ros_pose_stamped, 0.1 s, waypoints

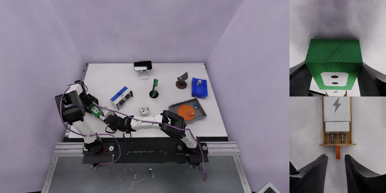R 159 225 60, 48 59 -65, 78 -62 1, 28. L 286 390 22, -1 0 -100, 81 -59 -1, 64. Camera -173 11 951, 52 -1 -85, -1 -100 0
right_pose: {position: {x: 0.1595, y: 0.2254, z: 0.0599}, orientation: {x: -0.816, y: -0.397, z: -0.380, w: 0.179}}
right_gripper: {position: 0.0276}
left_pose: {position: {x: 0.2860, y: 0.3904, z: 0.0217}, orientation: {x: -0.892, y: -0.451, z: 0.006, w: 0.001}}
left_gripper: {position: 0.0638}

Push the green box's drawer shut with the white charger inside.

right_pose: {position: {x: 0.1637, y: 0.2229, z: 0.0265}, orientation: {x: -0.819, y: -0.399, z: -0.374, w: 0.174}}
right_gripper: {position: 0.0240}
left_pose: {position: {x: 0.2851, y: 0.3901, z: 0.0217}, orientation: {x: -0.892, y: -0.451, z: 0.008, w: 0.003}}
left_gripper: {position: 0.0234}
